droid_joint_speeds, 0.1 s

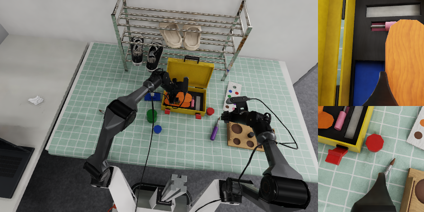R joints -1 76 -48 15 37 -25, 318 -276 147, 52 12 -85, 24 -97 1, 56. L joints -29 127 -109 -23 54 73, 433 -27 89, 17 -46 -87, -98 3 -21, 56. Camera -117 40 910, 50 3 -87, 11 -99 3

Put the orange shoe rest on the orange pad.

[0.00, 0.00, 0.00, 0.00, 0.00, 0.00, 0.43, -0.01, 0.06, -0.02, 0.05, 0.02, -0.05, 0.86]
